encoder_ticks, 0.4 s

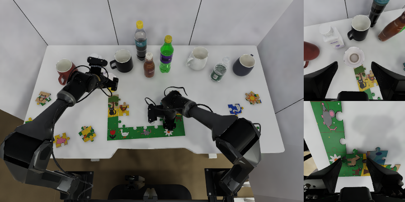R joints 40 108 -68 -2 54 -50, 262 -87 21, -1 0 -100, 100 3 -1, 69. L joints -18 96 -70 7 38 -9, 412 189 121, 49 -11 -87, -23 -97 0, 93. Camera 0 -8 850, 39 -1 -92, -1 -100 0
2500,3279,1278,2026,2658,1479,69,1841,3139,1246,2124,2477,1949,93

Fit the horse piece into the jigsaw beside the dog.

2501,3280,1278,2026,2657,1479,63,1847,3176,1231,2124,2454,1952,94
